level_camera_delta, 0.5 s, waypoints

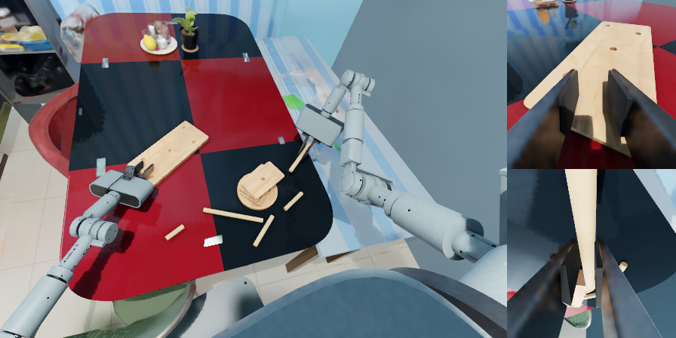R 297 729 549, -19 94 -29, 82 -1 -57, 14. L -279 779 465, 22 44 87, 97 1 -25, 30. Base. Head -29 60. Camera 812, 12 84 53, 99 -14 0

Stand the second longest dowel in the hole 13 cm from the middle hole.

R432419520530467486486 L500500500500500500501 B500500499 E500500
